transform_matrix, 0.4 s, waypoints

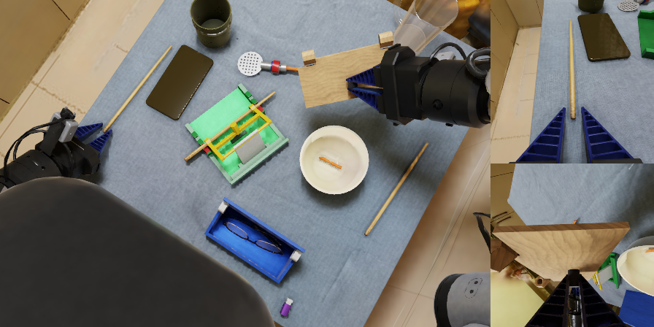R 488 -79 187, 7 65 -76, -53 -62 -58, 15. L 204 315 14, 82 -6 -58, -7 -100 0, 24. Camera 167 -56 904, 14 9 -99, 52 -85 0
right matrix: 0.846 -0.529 0.067 0.488 -0.440 -0.622 0.648 -0.079 -0.301 -0.577 -0.759 0.187; gripper: 0.015
left matrix: 0.575 -0.069 0.816 0.204 -0.037 -0.998 -0.058 0.315 0.818 0.003 -0.576 0.014; gripper: 0.024

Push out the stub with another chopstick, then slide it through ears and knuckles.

right matrix: 0.847 -0.528 0.065 0.488 -0.439 -0.624 0.647 -0.080 -0.301 -0.576 -0.760 0.187; gripper: 0.000
left matrix: 0.582 -0.069 0.810 0.207 -0.037 -0.998 -0.058 0.316 0.812 0.004 -0.583 0.010; gripper: 0.000
